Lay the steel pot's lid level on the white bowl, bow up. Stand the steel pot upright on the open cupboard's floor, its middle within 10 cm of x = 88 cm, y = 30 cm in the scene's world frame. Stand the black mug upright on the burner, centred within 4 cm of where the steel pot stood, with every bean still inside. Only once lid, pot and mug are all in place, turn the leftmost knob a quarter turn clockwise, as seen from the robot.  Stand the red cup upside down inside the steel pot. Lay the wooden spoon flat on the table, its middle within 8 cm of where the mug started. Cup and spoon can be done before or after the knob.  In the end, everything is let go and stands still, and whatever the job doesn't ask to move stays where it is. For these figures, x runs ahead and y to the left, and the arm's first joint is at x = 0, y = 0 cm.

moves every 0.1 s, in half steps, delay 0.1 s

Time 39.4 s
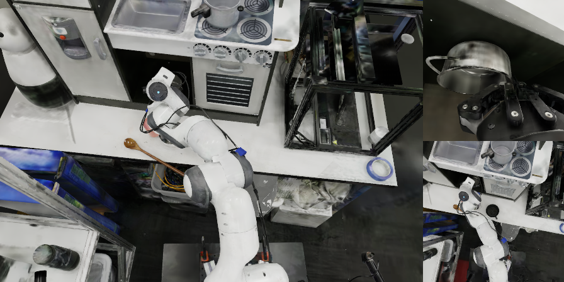C562 R440794476483575564403498475005e508724336

R478506494
R484506495
R494504500
R500504500
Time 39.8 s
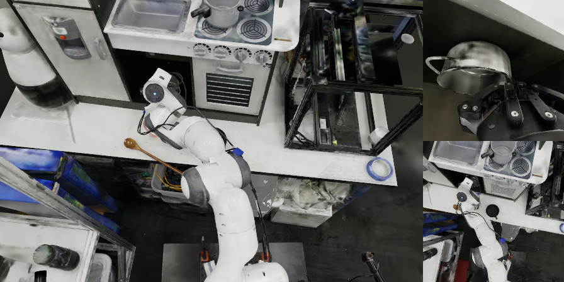C562 R437794475483575564404500474005e506724336

R504504500
R504504500
R504504500
R504504500
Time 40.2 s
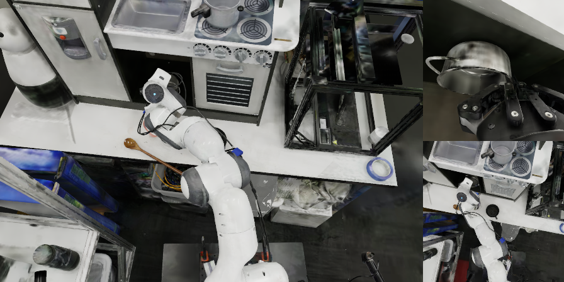C562 R437794475482574565404500473005e506724336

R502504498
R502504498
R500502498
R498500498
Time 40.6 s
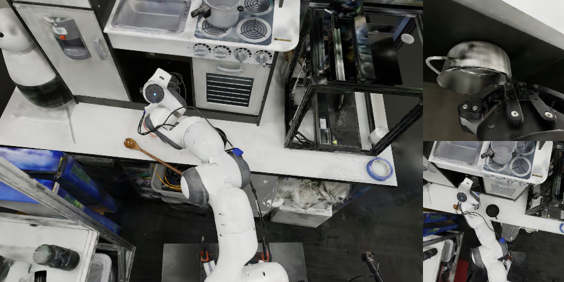C562 R437794475482574565404500474005e506724336

R498500498500500500527
R498500498500500500527
R498500498500500500526
R498494498500500500516
